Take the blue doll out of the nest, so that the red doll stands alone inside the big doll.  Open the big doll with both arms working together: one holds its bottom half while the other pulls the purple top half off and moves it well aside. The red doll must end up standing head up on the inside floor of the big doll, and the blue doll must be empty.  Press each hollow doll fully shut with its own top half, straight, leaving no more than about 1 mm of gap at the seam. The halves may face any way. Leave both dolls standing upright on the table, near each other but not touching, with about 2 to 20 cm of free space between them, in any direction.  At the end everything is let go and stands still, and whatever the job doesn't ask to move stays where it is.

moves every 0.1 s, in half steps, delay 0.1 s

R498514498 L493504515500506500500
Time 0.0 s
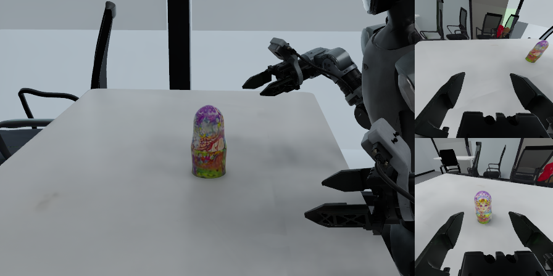C519 R526570540412529463464506593082e593578529 L535572405413525543543493590082e599580417

R496528498500498504500 L488508529500514500500
R492554497501496508500 L476514558498528502500
R490572497501494510500e522510470 L467518580494538504500e499496492
R485590493503494512500e518508473 L457524607494552504500e489496483
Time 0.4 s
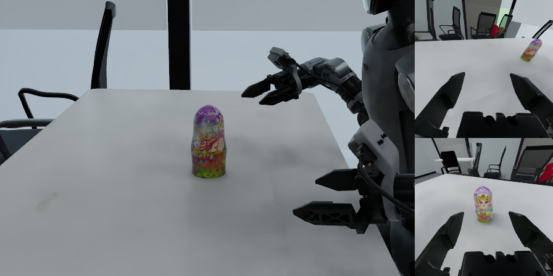C519 R525577539411527463463507593082e593580525 L532574411418525552551492585082e597581416

R483594489501492516500 L451526628496560506500
R483586487499492518500 L449528628498560506500
R487582491503492514500 L454534621496558502500
R489566491503494510500 L461532607494552500500e436502478
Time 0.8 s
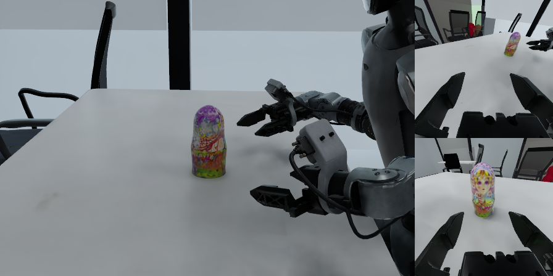C519 R523594538411520460460504592082e594581521 L523578432439523576578497563082e591581414

R491556491501494508500 L466528595496546500500e437498480
R493540492500496506500e487496515 L475524576498536500500
R496528496500496506500e493494519 L478518566500530502500
R496508498500498506500 L485514545498522502500
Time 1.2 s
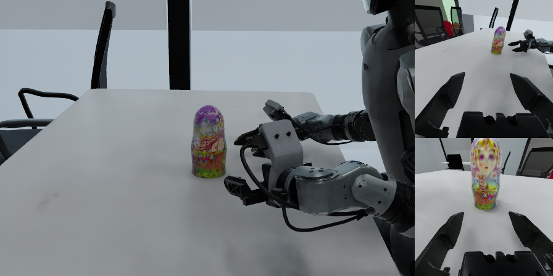C519 R522604537411518457457503590082e590582521 L517582447461525589591498541082e580582411

R496500498 L488510533498516502500
R496492498 L495504518498510502500
R496492500 L499498510e493494492
R496492500 L500496504e497494490
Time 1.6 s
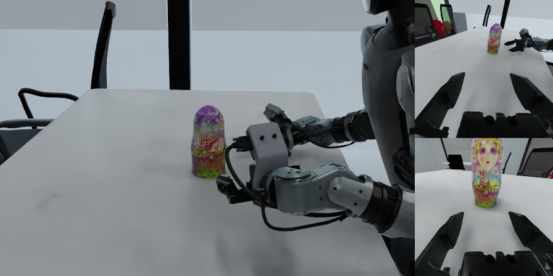C519 R522606537412517457456502590082e590581523 L516585452468526591594499534082e576582412

R496492500 L498492504
R498494500 L498492504
R498494500 L498492502
L498494502
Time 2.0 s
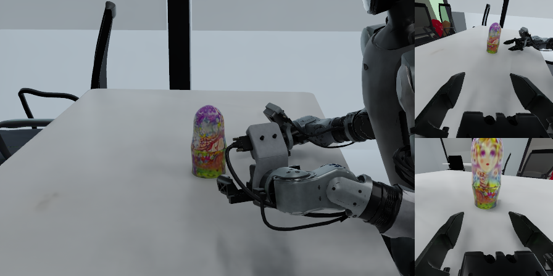C519 R522605537411516457456502590082e590581523 L516585452469526591594499533082e576582411

L498494502
hold
hold
hold
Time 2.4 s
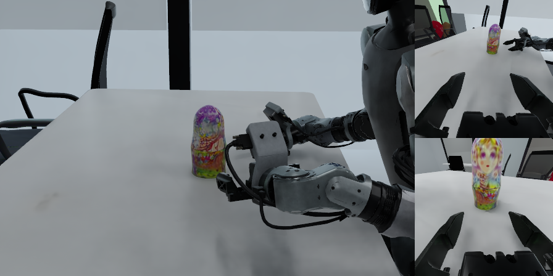C519 R521605537411516457456502590082e590581523 L516584452469526591595500532082e576581411

R484502495
R467504488
R448510477
R442516470
R442516466
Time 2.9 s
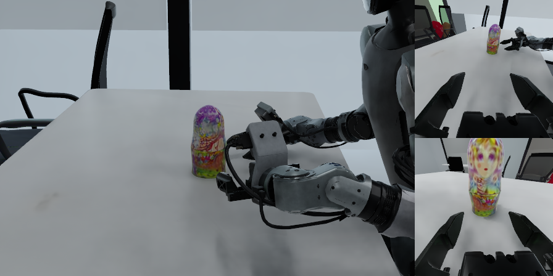C519 R514604535411514457457500590082e586582523 L516584452469526591595500532082e576581411

R446516468
R450516469
R450514467
R460512471
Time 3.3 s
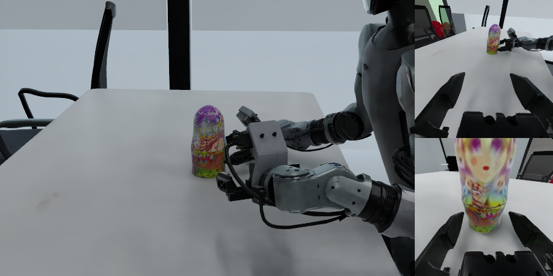C519 R504605530411515457457501590082e579582522 L516584452469526591595500532082e576581411

R470510476
R485508483
R493504488
R495502490
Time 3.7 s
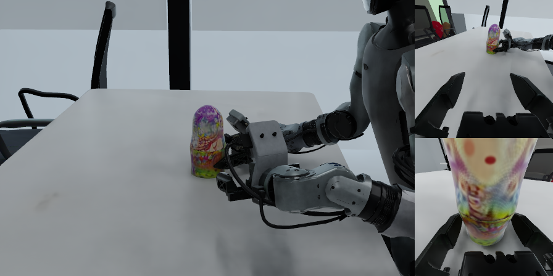C519 R500607528411516458457502590082e575581521 L516584452469526591595500532082e576581411

R495502490
R497502490
R497500490
R498498494
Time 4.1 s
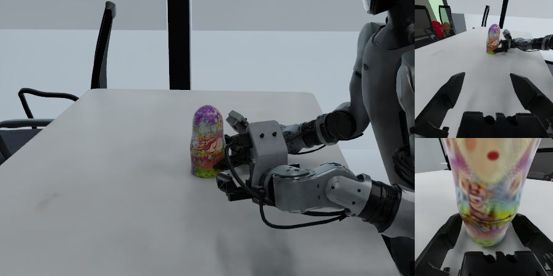C519 R500607527411516457457502590082e575581521 L516584452469526591595500532082e576581411

R498498496
hold
hold
hold
R500500498500500500460
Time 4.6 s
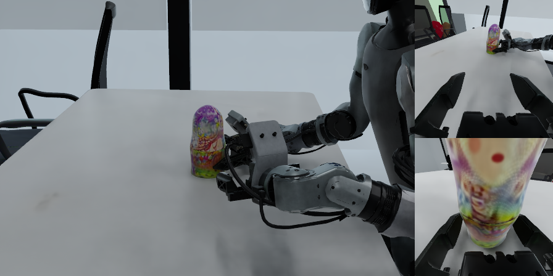C519 R499607527411516457456501590082e575581521 L516584452469526591595500532082e576581411

R500500498500500500460
R500500500500500500460
R500500500500500500460
R500500500500500500460
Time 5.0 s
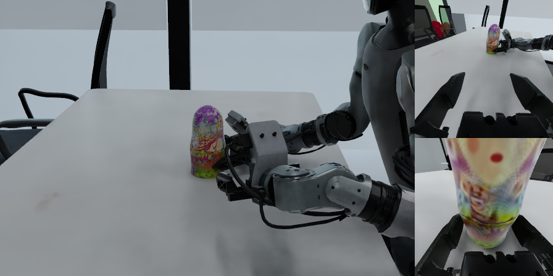C519 R499607527411516457456501590076e575581521 L516584452469526591595500532082e576581411

R501490490
R503480480
R505476460502492502490
R504476446502482504490
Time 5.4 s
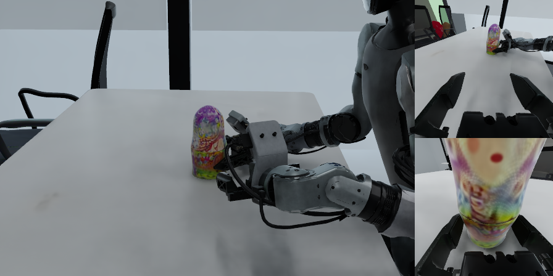C519 R500606524412517456456503590076e577582519 L516584452469526591595500532082e576581411

R509486421502468502490
R513494403500460502490
R517498395500454500490
R517496393502454502490
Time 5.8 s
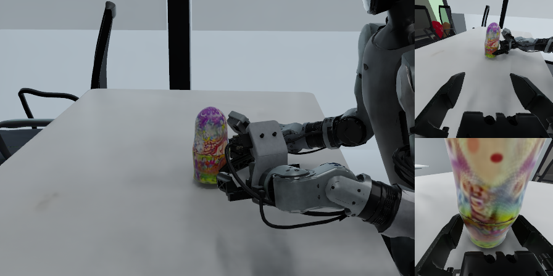C519 R502604510421517441440503580076e577583516 L516584452469526591595500532082e576581411

R517494391502452504490
R516494389500452504490
R517496391500454502490
R519500394500454502490
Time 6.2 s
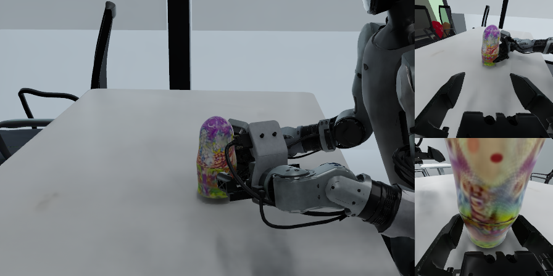C519 R504604491441516421420502560076e574583514 L516584452469526591595500532082e576581411

R516500409500460502490
R515500421500466502490
R512502439500476500490
R509504453500482502490
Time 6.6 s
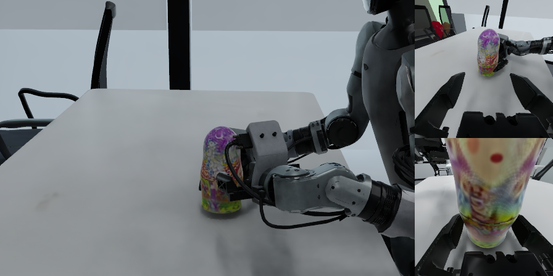C519 R507604476460516410409502541076e570582511 L516584452469526591595500532082e576581411

R506508466498490502490
R504508472498494502490
R502508478
R500506478
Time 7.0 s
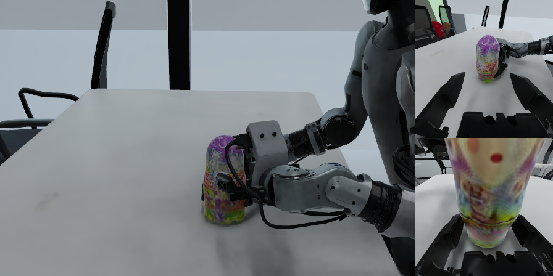C519 R508606472466517408406503535076e567581510 L516584453469526591595500532082e576581411

R499502484
R499500488
R499498492
R500498494
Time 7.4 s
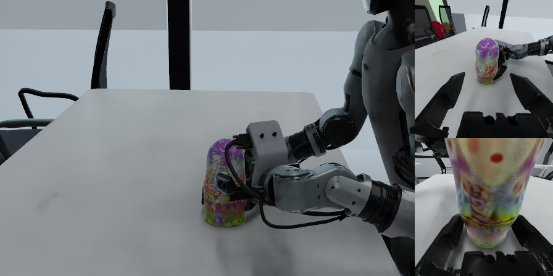C519 R508607470466517408406502535076e567581509 L516584453469526591595500532082e576581411

R500498494
R500498494
R500498496
hold
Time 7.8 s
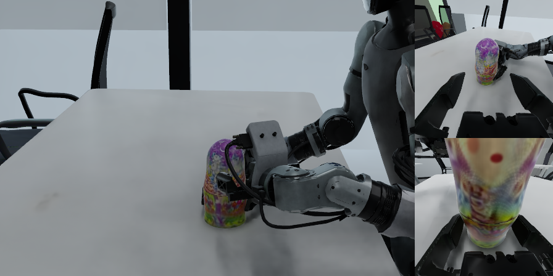C519 R508607470466516407406502535076e567581509 L516584453469526591595500532082e575582411

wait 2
L495504514
L488506531
L483510551
L480514563
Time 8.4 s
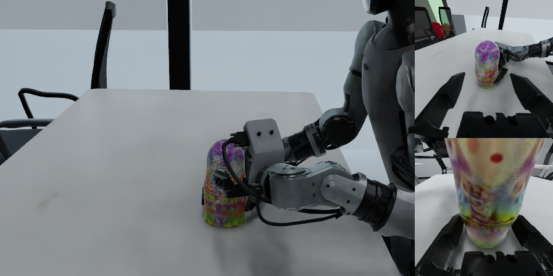C519 R508607469466516407406502535076e567581509 L514584456469525592595500532082e574582412

L482514565
L482512561
L484512555
L482512553
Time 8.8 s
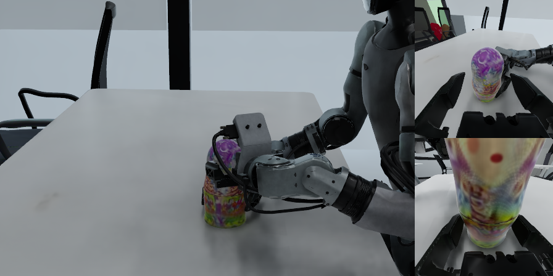C519 R508607469466516407406502535076e567581509 L511585467469524592595501532082e570584417

L487512543
L490510535
L495508518
L497506510
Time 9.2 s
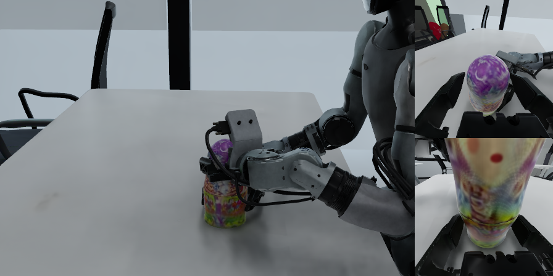C519 R508607469466516407406502535076e567581509 L508586474469525592595500532082e566584420

L498504504
L498502504
hold
hold
hold
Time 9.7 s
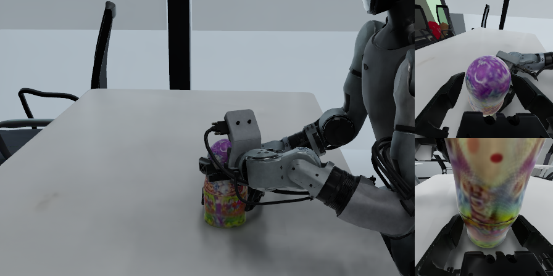C519 R508607469466516407406502535076e567581509 L508586475469525592595500532082e566585421

hold
hold
hold
L500500500500500500460
L500500500500500500460
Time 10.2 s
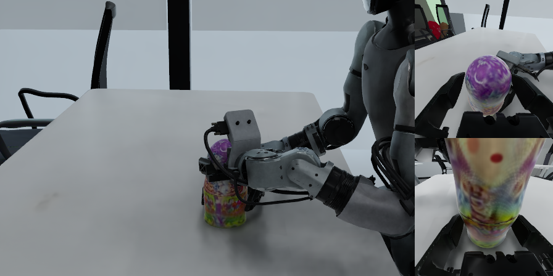C519 R508607469466516407406502534076e567581509 L508586475469526591595500532075e566585421

L502500500500500500460
L502500500500500500460
L502500500500500500460
L502492500
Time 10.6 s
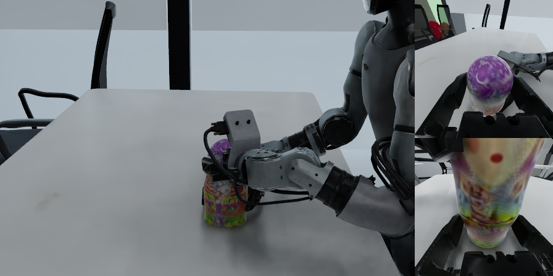C519 R508607469466516407406502534076e566581509 L508586475468526591594500533067e566585421

L502482500
L502468500
L502454500
R502506502 L502430502
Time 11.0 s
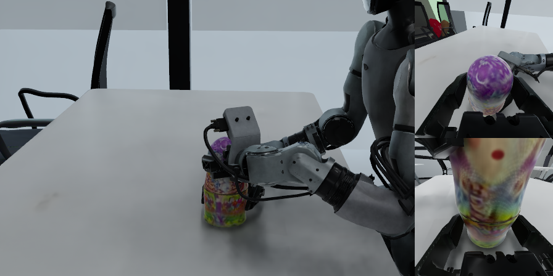C519 R508606468467514407406501534076e566581509 L508585474467528590594499534067e564584421

R504512504 L504408506506504504490
R506512504 L502414504
R502506502 L500438496
L500456496
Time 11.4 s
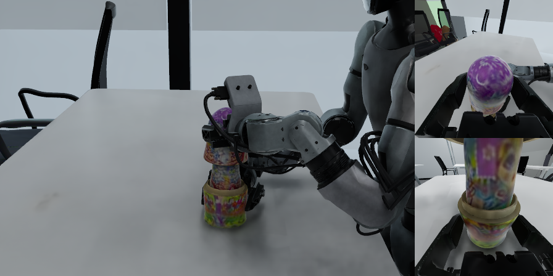C519 R508606468466515407406502534076e566581509 L508571475469526591595500532067e558581421

L500468496
L500484496
L498490498
L498496498
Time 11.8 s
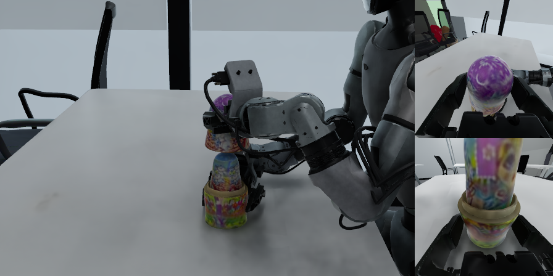C519 R509607468466516407406502534076e566581509 L508566475469526591595499532067e554579421

L498494498
L498494498
L496496498
L496496498
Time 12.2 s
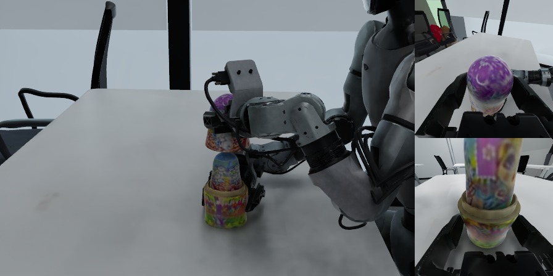C519 R508607468467516407406502534076e566581509 L508566475469526591595499532067e554579421

L498498498
hold
hold
hold
hold
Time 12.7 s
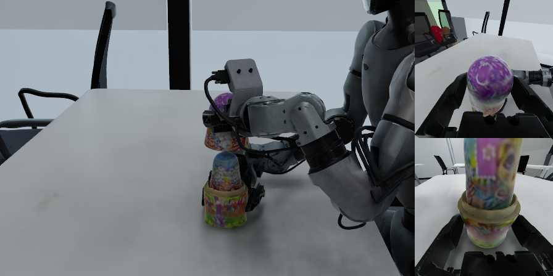C519 R508607468467516407406502534076e566581509 L508566475469526591595500533067e554579421

L491500487500494500490
L482500473500488500490
L466502446500476498490
L455502427500466498490
L443508406500454500490
